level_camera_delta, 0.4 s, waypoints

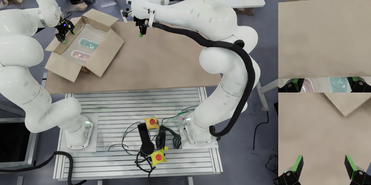R -13 779 707, -15 99 -5, -28 0 96, 86. L -512 900 757, 0 100 0, 47 0 88, 86. Camera 964, -2 94 35, 100 2 0

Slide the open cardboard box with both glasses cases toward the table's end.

R500500500500500500501 L502493498500500500500
